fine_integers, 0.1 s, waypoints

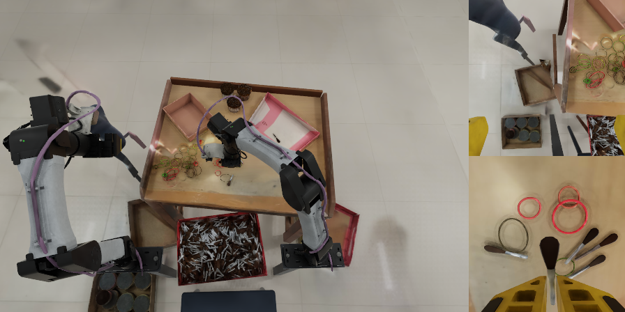R 327 -29 78, 9 8 -99, 100 -5 8, 6. L 272 346 306, 47 -3 -88, -1 -100 2, 94. Camera -107 -20 970, 46 -3 -89, -2 -100 2
32722,-2851,7840,-22672,-21662,-1893,643,27201,34579,30626,30217,-130,7586,9440

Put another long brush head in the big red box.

27709,-2812,7683,-22595,-21798,-1762,0,27200,34582,30632,30214,-130,7588,9440
